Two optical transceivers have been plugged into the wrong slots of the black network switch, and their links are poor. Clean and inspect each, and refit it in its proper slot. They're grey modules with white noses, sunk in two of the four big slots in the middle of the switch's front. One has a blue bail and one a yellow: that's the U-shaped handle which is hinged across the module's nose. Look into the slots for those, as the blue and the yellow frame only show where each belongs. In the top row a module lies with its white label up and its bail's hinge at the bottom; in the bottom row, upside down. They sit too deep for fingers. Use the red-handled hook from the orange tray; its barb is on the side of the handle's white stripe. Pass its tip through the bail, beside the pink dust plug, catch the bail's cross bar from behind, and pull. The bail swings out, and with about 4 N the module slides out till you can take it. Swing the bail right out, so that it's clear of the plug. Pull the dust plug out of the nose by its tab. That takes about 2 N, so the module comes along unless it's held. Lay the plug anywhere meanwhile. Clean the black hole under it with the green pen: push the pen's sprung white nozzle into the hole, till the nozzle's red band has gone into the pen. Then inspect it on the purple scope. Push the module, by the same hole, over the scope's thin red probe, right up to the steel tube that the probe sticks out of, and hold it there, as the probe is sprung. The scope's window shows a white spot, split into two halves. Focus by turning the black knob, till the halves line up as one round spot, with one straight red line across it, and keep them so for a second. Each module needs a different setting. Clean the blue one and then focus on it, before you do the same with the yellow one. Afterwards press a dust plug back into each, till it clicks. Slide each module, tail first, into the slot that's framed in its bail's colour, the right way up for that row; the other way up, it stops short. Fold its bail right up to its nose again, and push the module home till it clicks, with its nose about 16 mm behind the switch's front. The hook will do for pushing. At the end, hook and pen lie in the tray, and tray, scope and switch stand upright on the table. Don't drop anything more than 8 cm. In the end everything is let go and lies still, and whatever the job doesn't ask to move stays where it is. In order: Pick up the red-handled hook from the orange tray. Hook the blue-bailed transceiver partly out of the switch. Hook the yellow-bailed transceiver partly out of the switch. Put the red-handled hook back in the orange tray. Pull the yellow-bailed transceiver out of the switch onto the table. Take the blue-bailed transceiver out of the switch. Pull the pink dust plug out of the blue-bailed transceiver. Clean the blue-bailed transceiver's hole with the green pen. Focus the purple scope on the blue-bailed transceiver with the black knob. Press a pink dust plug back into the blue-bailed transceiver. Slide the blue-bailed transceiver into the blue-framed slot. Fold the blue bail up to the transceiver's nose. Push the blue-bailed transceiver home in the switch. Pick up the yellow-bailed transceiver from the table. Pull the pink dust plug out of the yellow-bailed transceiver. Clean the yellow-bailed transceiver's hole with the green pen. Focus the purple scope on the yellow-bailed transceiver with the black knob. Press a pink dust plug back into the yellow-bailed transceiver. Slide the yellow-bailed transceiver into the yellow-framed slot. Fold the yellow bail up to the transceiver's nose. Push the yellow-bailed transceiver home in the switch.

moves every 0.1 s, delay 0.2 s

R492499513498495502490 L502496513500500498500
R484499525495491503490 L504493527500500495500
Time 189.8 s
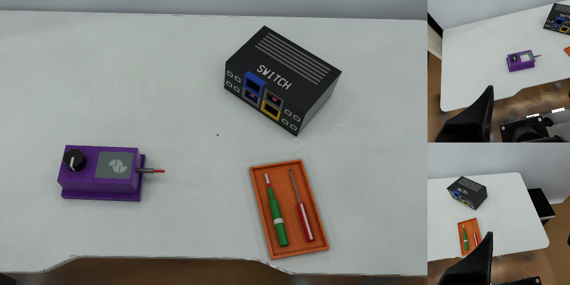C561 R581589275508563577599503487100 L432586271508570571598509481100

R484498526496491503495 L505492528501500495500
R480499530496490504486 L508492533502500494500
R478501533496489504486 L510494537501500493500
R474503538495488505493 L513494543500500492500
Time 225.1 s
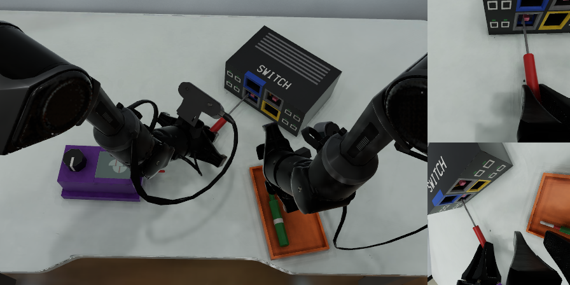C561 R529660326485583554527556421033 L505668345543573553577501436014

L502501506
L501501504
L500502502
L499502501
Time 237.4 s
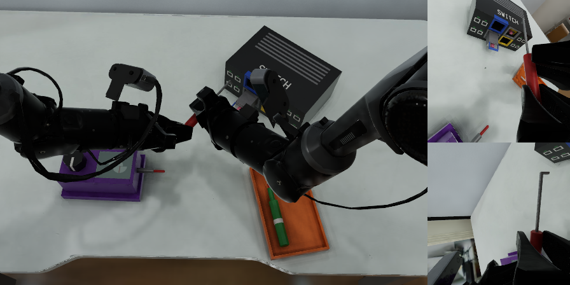C561 R498638339448549570544585473026 L494640329575558531564448444014

R501504499
R501504499
R501504499
R501504499
R501504499
R501503499
R501503499
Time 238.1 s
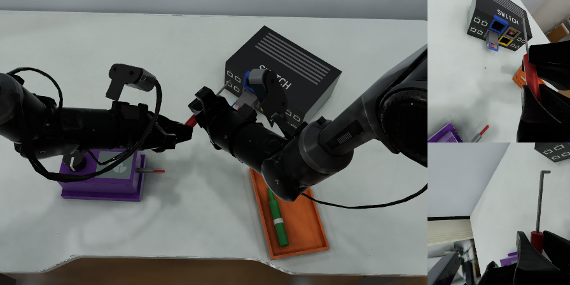C561 R498638339448550570545585473026 L494640329575558531564448444014

R501502499
hold
hold
R501501499500500500474
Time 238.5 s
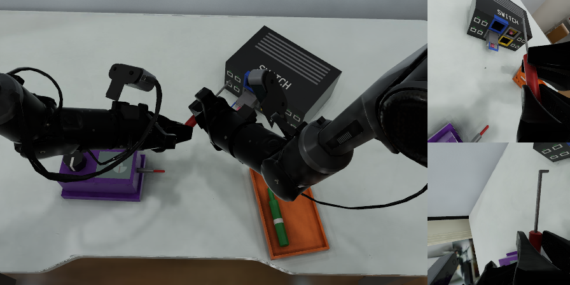C561 R499639339448550569545585472026 L494640329575558531564448444014

R501501499500500500474
R500500500500500500487
R500500499500500500487
R500500499500500500487
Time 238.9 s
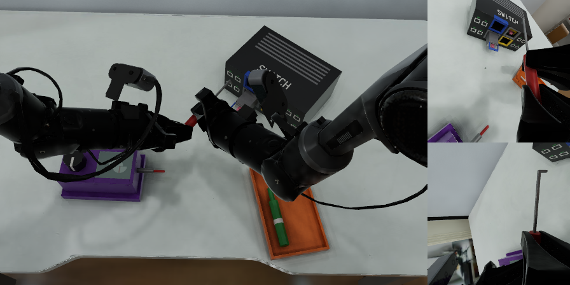C561 R499639339448551569545585472014 L494640330575558531564448444014

hold
hold
L500500500500500500522
L500500500500500500522
L500501500500500500517
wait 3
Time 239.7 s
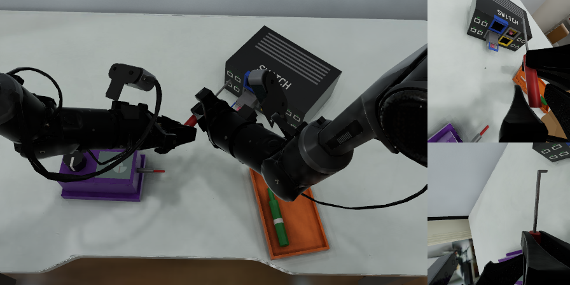C561 R499639339448551569546585472014 L494640330575558531564447444034

hold
L493496497
L487491494
L481487492
L478485492
R506508504495504498490 L488489495504502502500
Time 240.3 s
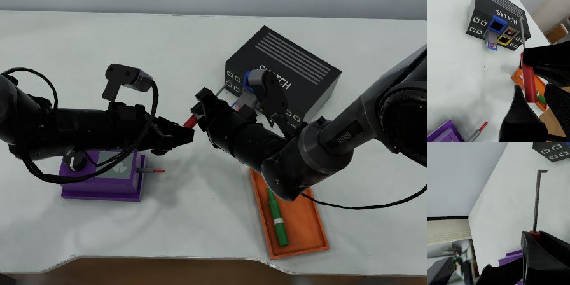C561 R499639339448551569546585472014 L492638328575558531564447443034

R512515509491507497490 L498494497509505504500
R517523511485510495490 L505497499514508506500
R521527514481512495490 L508498499518510508500
R522528511479513495490 L509498499520511509500
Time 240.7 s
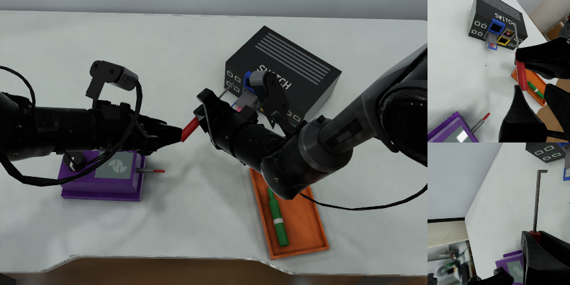C561 R501642340453557568547581464014 L489635326575557532562453438034

R522528508478514495490 L509499500521511509500
R521526504478514496490 L508499500521511510500
R520525502477514497490 L508499500521511510500
R519522498477513498490 L508499499520511510500
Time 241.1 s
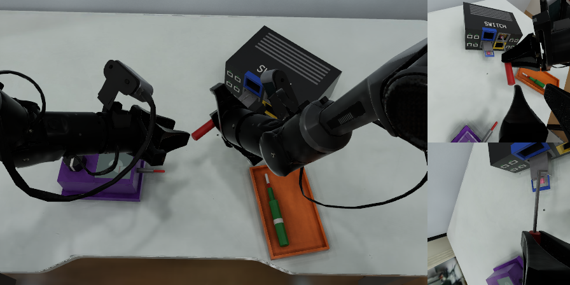C561 R508651342466574559545567441014 L492635326575557535557474422034

R518520496476513499490 L508499499520510510500
R516517493476513499490 L507500499520510510500
R514515491476512500490 L507500499520510511500
R512512488476512501490 L506500499520510511500
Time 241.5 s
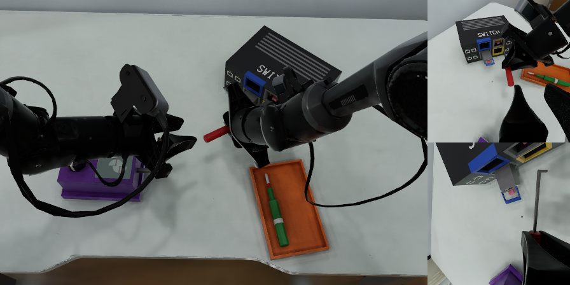C561 R514657341475587543537550421014 L495635325573557538547497412034

R510510486476512501490 L506500498520510512500
R508506484475511502490 L505500498520510512500
R506503482475510502490 L505501498520510512500
R505499481475509503490 L505500498519510512500
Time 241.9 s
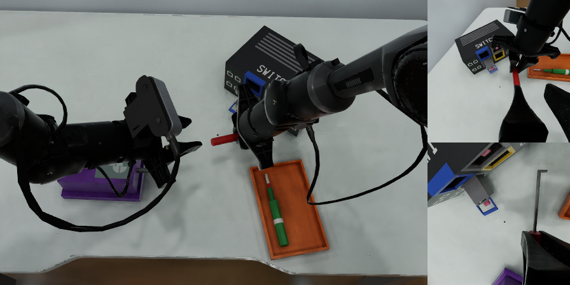C561 R518660337478595523525529407014 L497635324571557541535522409034

R503496480475510504490 L505500498519510512500
R501493479474509504490 L504501498518510513500
R499490479474509505490 L504501498518510513500
R498485478474508506490 L503502497518510514500
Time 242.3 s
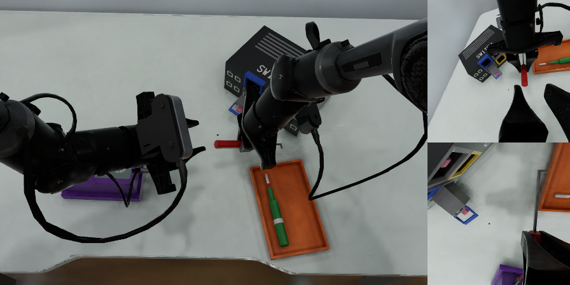C561 R519659332476597502516506401014 L499635324569556545519545413034

R497482478474507506490 L502502497518510514500
R497480480476506506490 L502502496518510514500
R497479482478505506490 L502502496518510514500
R498485487484504504490 L502502497518510514500
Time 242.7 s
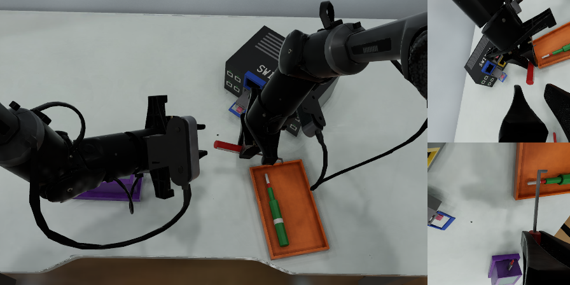C561 R518654327469593480509482402014 L501635322567557548501563423034

R499491492490503502490 L501502497517510515500
R499496495495502501490 L501503496517510515500
R499498497496501500490 L500503496516510516500
R499498498497501500490 L500503496516510516500
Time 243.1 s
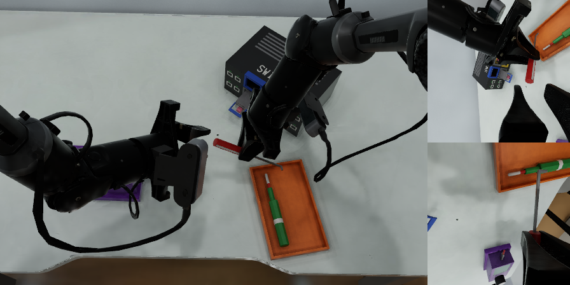C561 R518651324465589471507472404014 L502636321564557551482576438034

R500498498497501500490 L500503496516510516500
R500497497497501500490 L499504495516510516500
R500497497497501500490 L498504495515510516500
R500498497497501500490 L501506499511507512500
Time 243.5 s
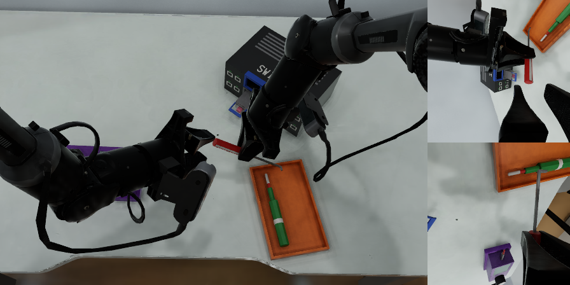C561 R518651324465589471507471404014 L502636320561558554460582458034

R500498497497501500490 L503507502507504508500
R500497497497501500490 L504508504504502505500
R500497497497501500490 L505508506502501503500
R500498497497501500490 L506508506502501503500
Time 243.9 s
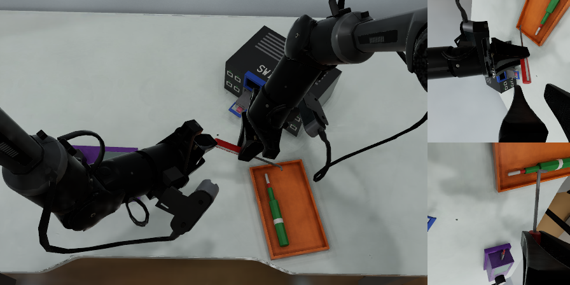C561 R518651324465589471507471404014 L503637319559558556451581467034

R500498497497501500490 L506508506502501502500
R500497497497501500490 L505508504
R500498497497501500490 L503506503
R500498497497501500490 L502504502
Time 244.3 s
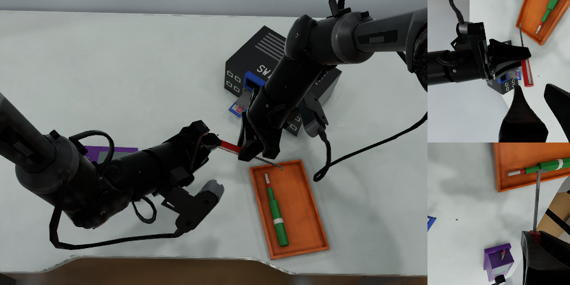C561 R518651324465589471507471404014 L504639321559558556449581470034

R500497497497501500490 L501503502
R500497497497501500490 L501503502
R500498497497501500490 L501503501
R500498497497501500490 L501503501
R500497497497501500490 L501503501
R500497497497501500490 L501503501
R500498497497501500490 L501503501
R500497497497501500490 L501502501
R500497497497501500490 L500502501
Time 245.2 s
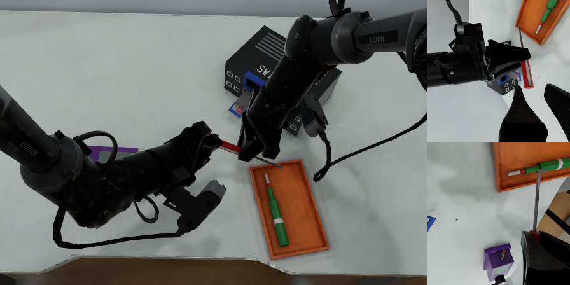C561 R518651324465589471507471404014 L504640321559558556449581470034

R500498497497501500490
R500498497497501500490
R500497497497501500490
R500497497497501500490
R500497497497501500490 L504505505
R500498497497501500490 L507509509501499501500
R500498497497501500490 L507509509
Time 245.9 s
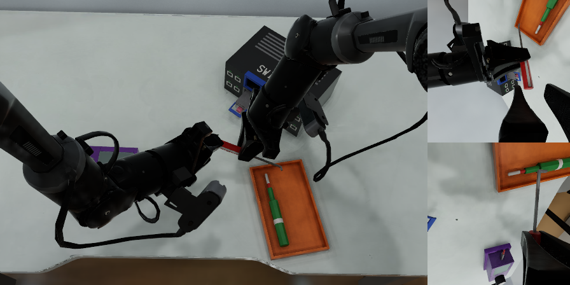C561 R518651324465589471507471404014 L505640322559558556449581470034

R500498498 L506508508501499501495
R500498499 L506508506500500500495
R500498499 L506507505
L504505504
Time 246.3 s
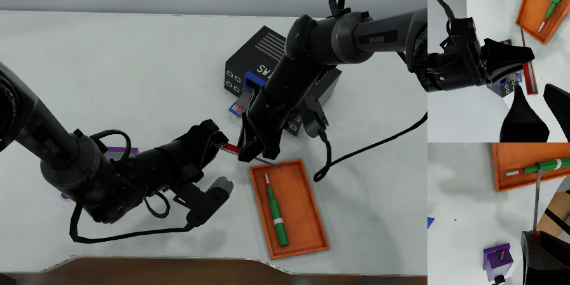C561 R518651324465589470507470405014 L507643325558558558449581471030

L504504504
L504505504
L504506505
L504506504
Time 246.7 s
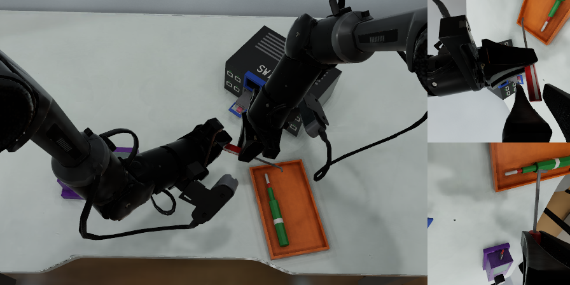C561 R518651324465588469507469405014 L509645327558557558449581471030

L502505502
L500504500
L499504499
L498503499
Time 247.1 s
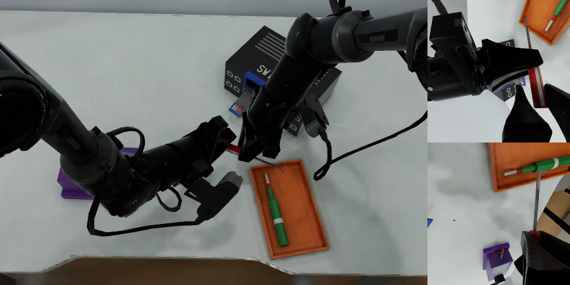C561 R518651323465588469507469405014 L510645328558556558450582471030

L498503499
L498503499
L498503499
L498503499
L498503499
L498502499
L499502499
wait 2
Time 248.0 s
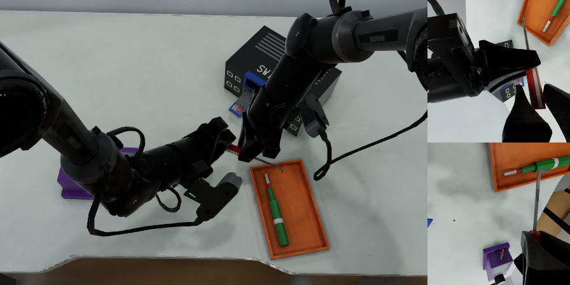C561 R518651323465588469507469405014 L510646327558557558449581471030

hold
L499500500500499500471
L499500500500499500471
L500500500500500500485
L500500500500500500488
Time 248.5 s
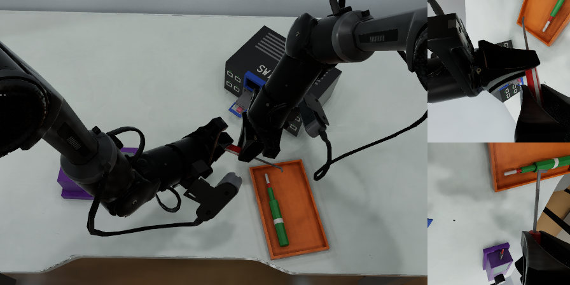C561 R518651323465588469507469405014 L510646327558557558449581471013

L500500500500499500488
L500500500500499500488
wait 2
R500500500500500500521
R500500500500500500521
R500500500500500500516
hold
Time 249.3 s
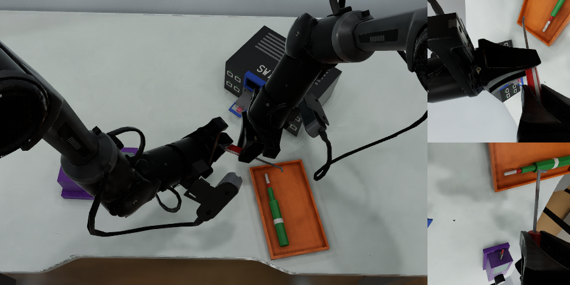C561 R518651323465588469507469405032 L510646328557558558449581470013

hold
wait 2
R503492503
R506484506
R509477508
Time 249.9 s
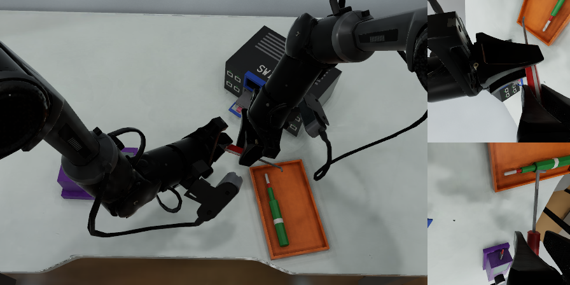C561 R518651324465588468507469405033 L510646327557558558449581470013

R511473509
R508480506 L499502499497497497490
R505488503 L499504498493494494490
R502494501 L498506498489489490490
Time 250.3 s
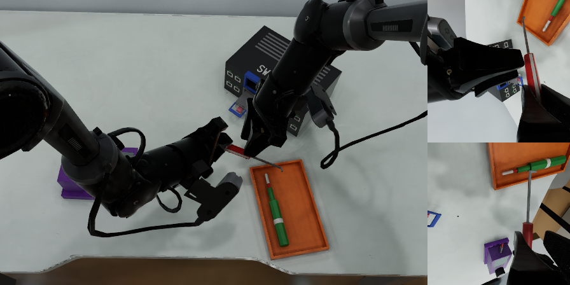C561 R520644326464587468506468406033 L510646327557558558449581470013

R502496501 L497507498486486488490
R501496501 L496508498485484487490
R501496501 L496507499484483486490
R501496502 L496508499484483486490
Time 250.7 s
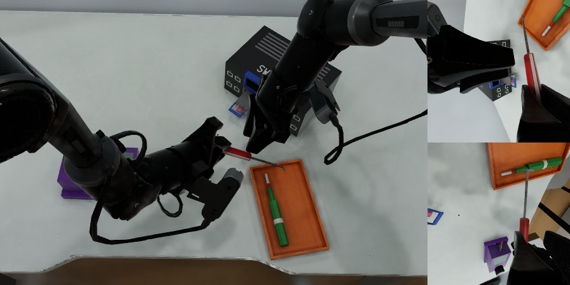C561 R520644326464587468506467406033 L509649327556560557462580453013

R501496502 L496508499484483485490
R501496501 L496508498485483486490
R502497501 L496508498485483486490
R502497501 L496507499485482485490
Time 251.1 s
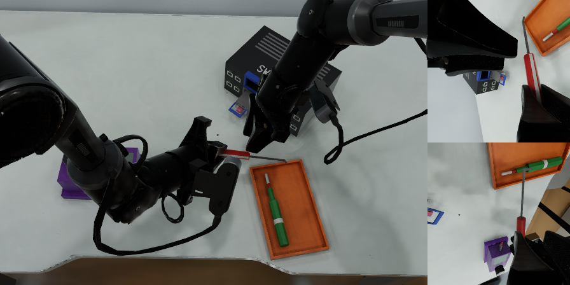C561 R520644326464587468506467406033 L508652326554562557483574435013

R502497501 L495507499485482485490
R503506499508497497500 L495506499486482485490
R505516497514495495500 L496506499486482485490
R509524496520493493500 L496506499487482485490
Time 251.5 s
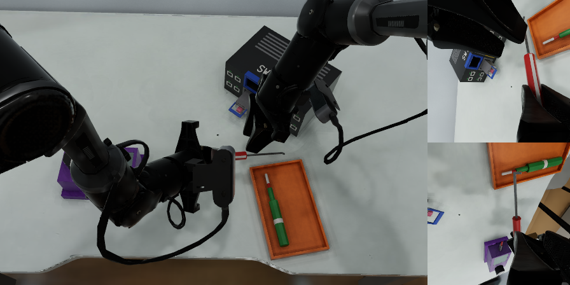C561 R521644326465589469506469405033 L507655325552565556510561421013

R511528496523491492500 L495506499487482485490
R513525496524490492500 L495506499487482485490
R514522496525489492500 L495506499487481485490
R515517496525488493500 L495506499487481486490
